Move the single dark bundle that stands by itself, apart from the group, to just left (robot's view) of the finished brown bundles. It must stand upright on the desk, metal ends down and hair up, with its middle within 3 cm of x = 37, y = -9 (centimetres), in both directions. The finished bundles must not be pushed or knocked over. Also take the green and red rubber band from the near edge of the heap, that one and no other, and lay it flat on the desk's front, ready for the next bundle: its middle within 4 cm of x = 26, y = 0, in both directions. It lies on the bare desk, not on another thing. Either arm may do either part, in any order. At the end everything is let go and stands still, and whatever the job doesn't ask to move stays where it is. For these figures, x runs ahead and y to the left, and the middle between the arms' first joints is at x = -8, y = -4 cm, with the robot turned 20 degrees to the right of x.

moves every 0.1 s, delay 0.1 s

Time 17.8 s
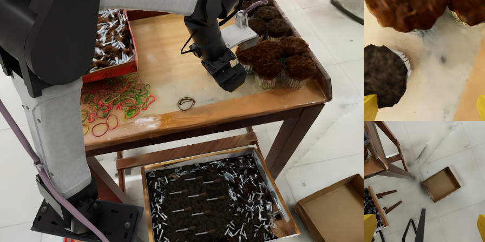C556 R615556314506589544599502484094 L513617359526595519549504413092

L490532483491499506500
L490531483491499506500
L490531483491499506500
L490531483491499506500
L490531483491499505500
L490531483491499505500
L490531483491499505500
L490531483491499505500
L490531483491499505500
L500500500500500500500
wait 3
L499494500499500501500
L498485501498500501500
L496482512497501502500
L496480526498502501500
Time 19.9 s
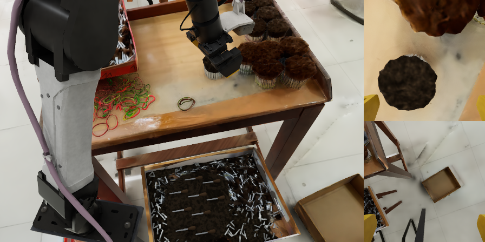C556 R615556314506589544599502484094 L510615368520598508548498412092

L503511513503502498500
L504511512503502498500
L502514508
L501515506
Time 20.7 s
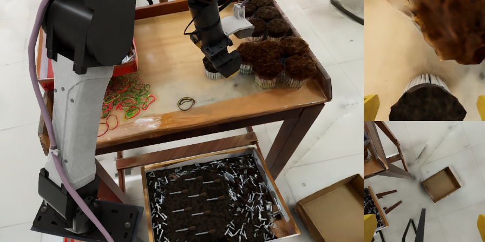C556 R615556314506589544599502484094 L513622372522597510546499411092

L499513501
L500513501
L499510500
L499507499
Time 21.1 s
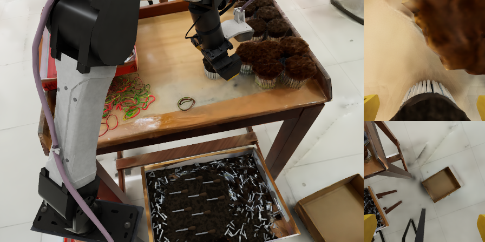C556 R615556314506589544599502484094 L513625372522597510546499411092

L498504500
L498504500
L498504500
L499504500
L499502500
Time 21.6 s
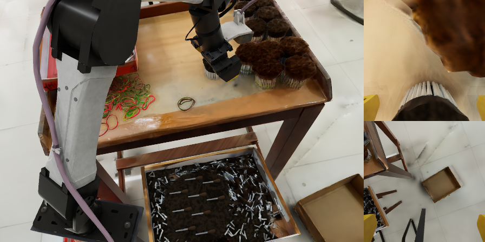C556 R615556314506589544599502484094 L513626372521597510546499411092

hold
hold
L495501498500500500492
L491500495500500500492
L491498496500500500460
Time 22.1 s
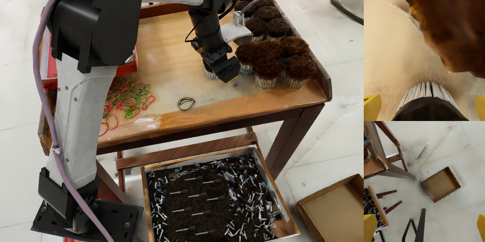C556 R615556314506589544599502484094 L512628371520598508546498411085

L495491501502499499460
L496491500501499499466
L498491499500499499483
L498491499500499499484
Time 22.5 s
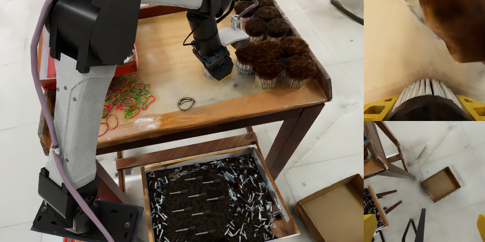C556 R615556314506589544599502484094 L511628371521597509546499411048

L498491499500499499485
L498491499500499499485
L498486500
L499482502
L500478510503500498490
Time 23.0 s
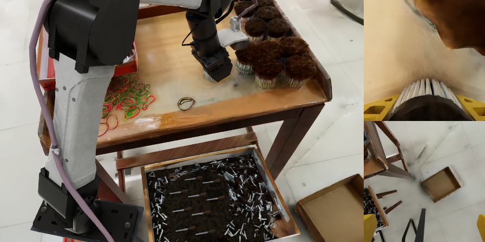C556 R615556314506589544599502484094 L509628369519598506546496411048

L501474518504500497490
L503477524506500496490
L506483527507500496490
L506491522506501497490
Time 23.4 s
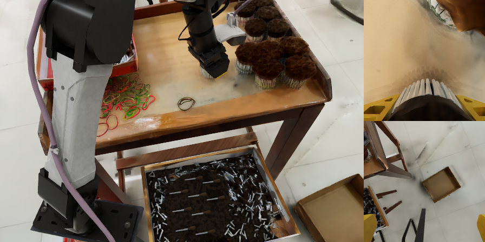C556 R615556314506589544599502484094 L508625371520598506547496412048

L506495519505501498490
L506500516504501498490
L506504514503501499490
L505508513503501499490
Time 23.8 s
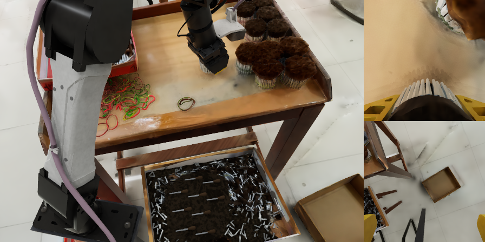C556 R615556314506589544599502484094 L508624373521598508547497412048

L505510512
L505509511
L503509508
L503509508
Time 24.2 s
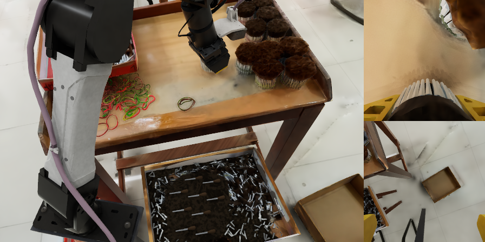C556 R615556314506589544599502484094 L509625374521597509546498411048

L502508508
L503508508
L503508508
L502505507
L502499507
L502495507
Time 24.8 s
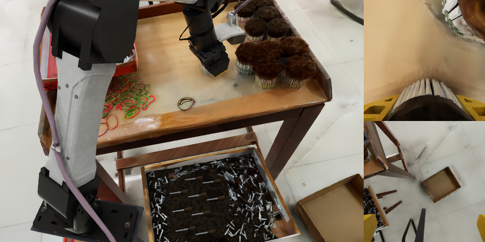C556 R615556314506589544599502484094 L509627375521597509546498411048

L502496505
L501498502
hold
hold
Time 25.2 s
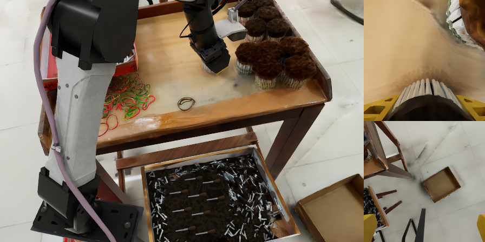C556 R615556314506589544599502484094 L510626376522597510546499411048

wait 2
L499501499500500500540
L499501500500500500540
L499501499500500500528
hold
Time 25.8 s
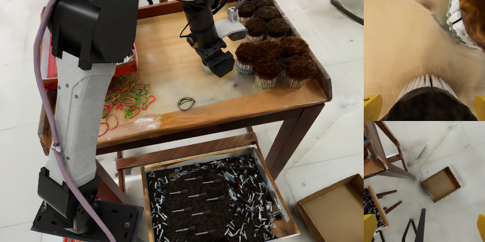C556 R615556314506589544599502484094 L510626376522597510546499411089

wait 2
L499501499
L499501498
L499492498
L499482498
L499465499
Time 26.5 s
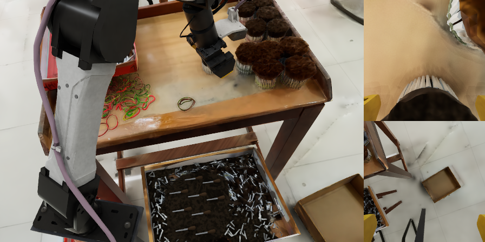C556 R615556314506589544599502484094 L509626374520598507546497411089

L503448505
L505437509505500497500
L505433509505500497500
L504448507505500497500
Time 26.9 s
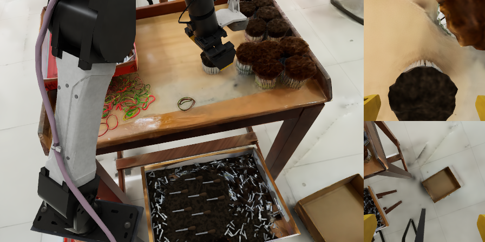C556 R615556314506589544599502484094 L509614374518598504546495411089

L504465507506500496500
L501481502504500498500
L500484500503500498500
L500484500503500498500
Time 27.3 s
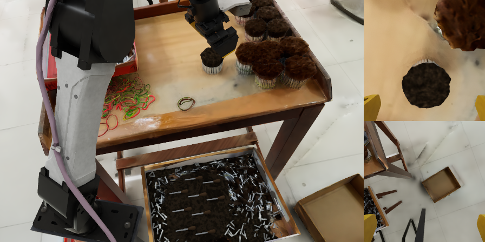C556 R615556314506589544599502484094 L510609376520598507546497411089

L500484500503500498500
L500485500
L500489500
L500495500
hold
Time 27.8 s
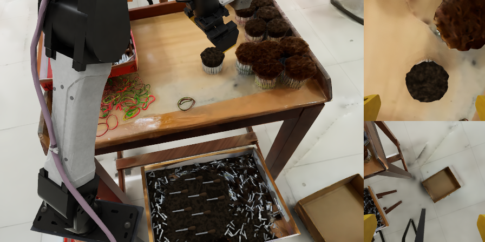C556 R615556314506589544599502484094 L510605376522597510546499411089

hold
hold
hold
hold
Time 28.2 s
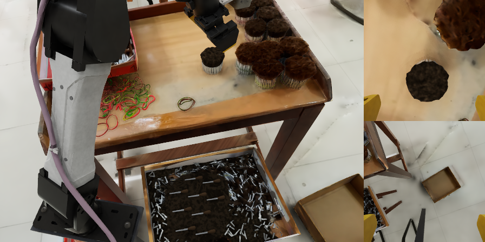C556 R615556314506589544599502484094 L510605376522597510546499411089

hold
hold
hold
hold
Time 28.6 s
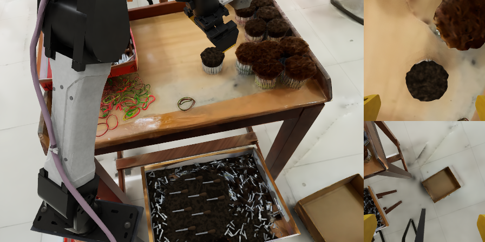C556 R615556314506589544599502484094 L510605376522597510546499411089

hold
hold
hold
hold
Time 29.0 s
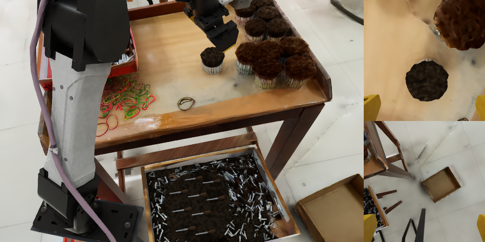C556 R615556314506589544599502484094 L510605376522597510546499411089

done
